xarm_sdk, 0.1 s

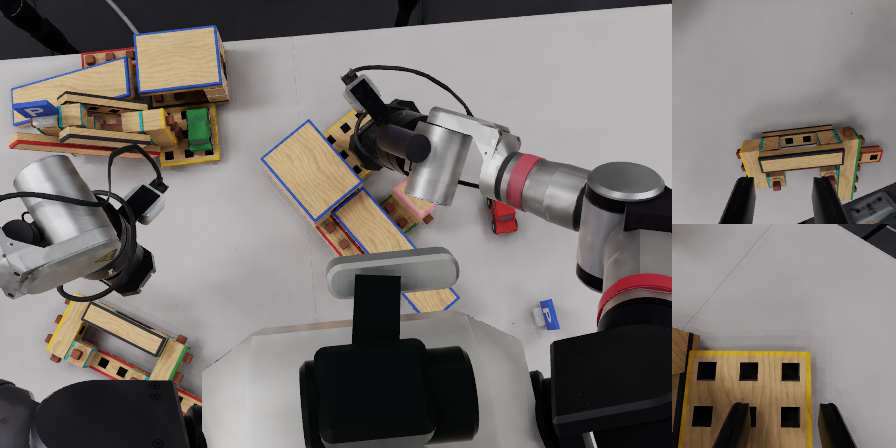R 411 -72 32, 42 28 -86, 57 -82 0, 44. L 216 307 173, -10 7 -99, -61 -79 1, 36. Camera 82 21 1224, 15 -2 -99, -10 -100 0
right.set_servo_cartesian([411.2, -71.7, 31.6, 179.8, -30.2, 34.7])
right.set_gripper_position(422)
left.set_servo_cartesian([216.3, 306.8, 173.1, 179.4, 7.0, -37.8])
left.set_gripper_position(346)

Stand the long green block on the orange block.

right.set_servo_cartesian([411.8, -71.1, 49.9, 179.8, -30.5, 34.6])
right.set_gripper_position(408)
left.set_servo_cartesian([176.9, 302.6, 159.1, 178.7, 10.2, -36.4])
left.set_gripper_position(601)
